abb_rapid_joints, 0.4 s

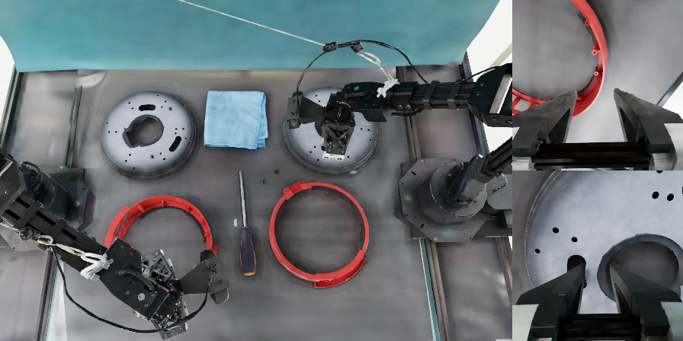R joints -30 3 39 1 47 -23, 150 -213 33, 0 1 -100, 99 -15 0, 23. L joints -35 13 10 4 75 -55, -201 157 93, 13 8 -99, -93 -33 -15, 38. Camera -263 -14 958, 34 -2 -94, -2 -100 1
T_ROB_R: MoveAbsJ [-30.5,2.9,39.1,1.0,47.4,-22.5], vmax, fine, tool0;
T_ROB_R: g_MoveTo 23.0;
T_ROB_L: MoveAbsJ [-34.7,13.2,9.6,3.8,75.4,-55.2], vmax, fine, tool0;
T_ROB_L: g_MoveTo 37.6;

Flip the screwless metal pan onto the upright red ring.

T_ROB_R: MoveAbsJ [-30.4,0.5,37.7,1.0,51.2,-22.4], vmax, fine, tool0;
T_ROB_R: g_MoveTo 0.0;
T_ROB_L: MoveAbsJ [-33.1,5.6,16.6,6.1,67.8,-49.0], vmax, fine, tool0;
T_ROB_L: g_MoveTo 47.5;
